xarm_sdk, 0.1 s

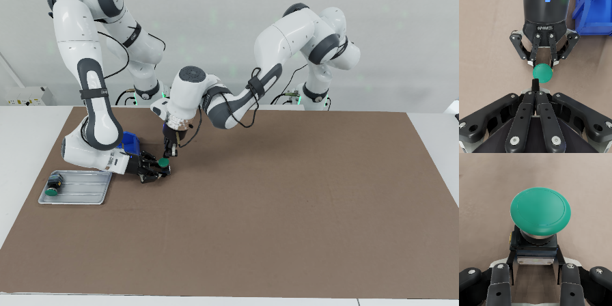R 482 -273 17, -19 74 -65, 97 24 -1, 39. L 492 -236 133, 10 -35 -93, -97 -24 -1, 0. Camera 1034 -24 881, -60 1 -80, 0 100 1
right.set_servo_cartesian([482.4, -272.6, 16.8, -179.0, -49.6, 103.2])
right.set_gripper_position(375)
left.set_servo_cartesian([491.6, -235.5, 133.3, -179.4, -21.4, -76.2])
left.set_gripper_position(0)

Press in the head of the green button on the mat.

right.set_servo_cartesian([497.7, -263.8, 19.7, -181.6, -51.9, 104.9])
right.set_gripper_position(5)
left.set_servo_cartesian([499.1, -260.3, 115.6, -180.2, -22.0, -76.0])
left.set_gripper_position(1)
